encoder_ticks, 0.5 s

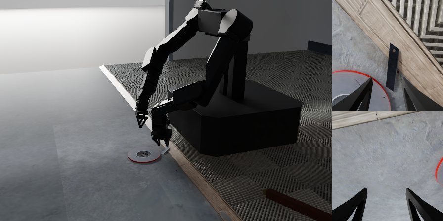R joints -42 26 90 -73 77 53 -24, 386 -176 95, 13 -2 -99, 17 99 0, 61. L joints 32 -6 -67 50 -47 -64 8, 316 36 44, -19 -18 -97, -74 67 2, 45. Camera 900 1687 883, -32 -88 -34, -94 34 0
1572,2344,3075,1214,2922,2651,1777,61,2413,1980,1282,2620,1517,1315,2142,45

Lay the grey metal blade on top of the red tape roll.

1572,2344,3075,1214,2922,2651,1777,61,2417,1979,1215,2607,1487,1355,2174,50
